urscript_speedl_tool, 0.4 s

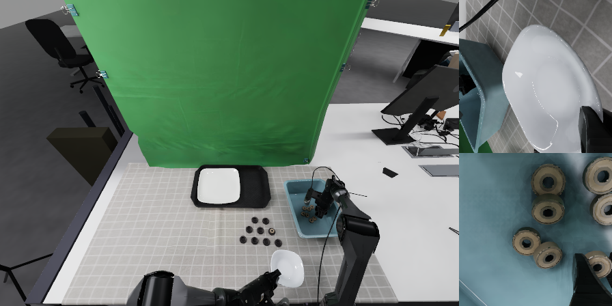R 433 901 449, -1 100 -4, 50 4 86, 21. L 157 838 156, 63 66 40, -56 75 -35, 3. Camera 923, -1 72 69, 100 2 0

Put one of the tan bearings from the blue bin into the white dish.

speedl(in_tool([0.017, -0.097, -0.087, -0.01, 0.01, 0.43]), a=5) # right
rq_move(235) # right
speedl(in_tool([0.001, 0.003, 0.002, 0.00, 0.00, -0.03]), a=5) # left
rq_move(255) # left
